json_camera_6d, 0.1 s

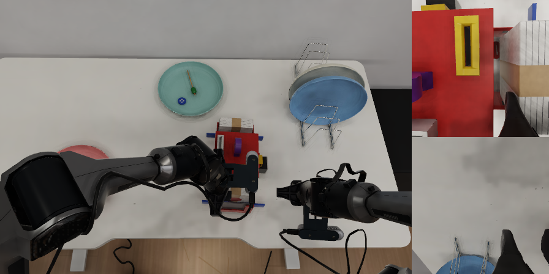R 234 131 765, 13 12 98, -99 -3 14, 32. L 44 122 762, 25 39 89, -5 92 -39, 28. Camera 854, 2 -44 -90
{"right": {"position": [0.234, 0.131, 0.765], "rotation": [-0.041, 0.993, -0.114, -0.990, -0.026, 0.135], "gripper": 0.032}, "left": {"position": [0.044, 0.122, 0.762], "rotation": [0.967, -0.053, -0.249, -0.049, 0.920, -0.388], "gripper": 0.028}}

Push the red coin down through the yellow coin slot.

{"right": {"position": [0.234, 0.131, 0.765], "rotation": [-0.043, 0.992, -0.115, -0.990, -0.027, 0.136], "gripper": 0.032}, "left": {"position": [0.044, 0.123, 0.763], "rotation": [0.969, -0.054, -0.240, -0.050, 0.911, -0.410], "gripper": 0.017}}
